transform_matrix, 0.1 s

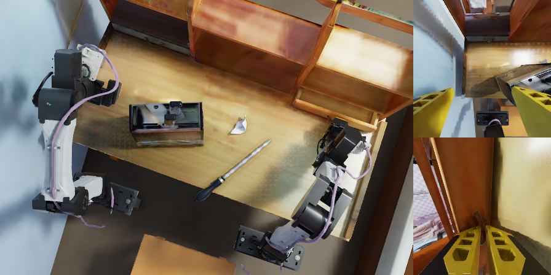R 443 -366 32, 77 -3 -64, -64 3 -77, 8. L 271 323 326, 49 1 -87, 0 -100 -1, 94. Camera 12 -63 1507, 17 5 -98, 31 -95 0
right matrix: -0.041 -0.638 0.769 0.443 -0.999 0.032 -0.026 -0.366 -0.008 -0.769 -0.639 0.032; gripper: 0.008
left matrix: 0.872 0.002 0.490 0.271 -0.005 -1.000 0.012 0.323 0.490 -0.013 -0.872 0.326; gripper: 0.094

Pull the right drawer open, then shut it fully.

right matrix: -0.040 -0.630 0.775 0.471 -0.999 0.021 -0.034 -0.369 0.005 -0.776 -0.631 0.032; gripper: 0.000
